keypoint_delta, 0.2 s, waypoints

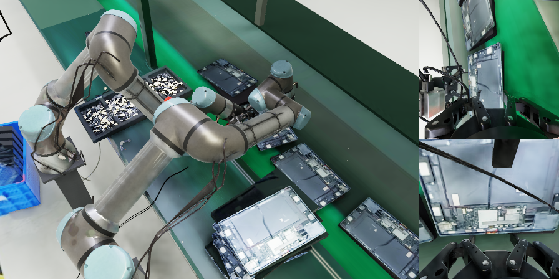R 343 1087 1004, 26 96 9, -31 -1 95, 87. L 187 1067 960, 67 71 22, -67 71 -21, 57. Camera 1096, 1 77 63, 100 -1 0

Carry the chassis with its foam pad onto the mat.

R498507503500500495496500503 L500500500503496501497503499
